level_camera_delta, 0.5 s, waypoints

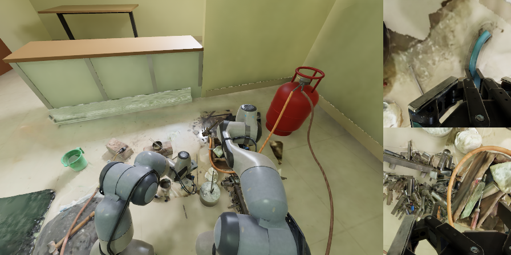R 266 751 544, 5 100 4, -42 -2 91, 88. L -50 1099 520, 1 100 0, -96 1 28, 11. Camera 1115, 0 71 71, 100 1 0

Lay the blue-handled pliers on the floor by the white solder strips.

R500500500500500500501 L502496505501500500489
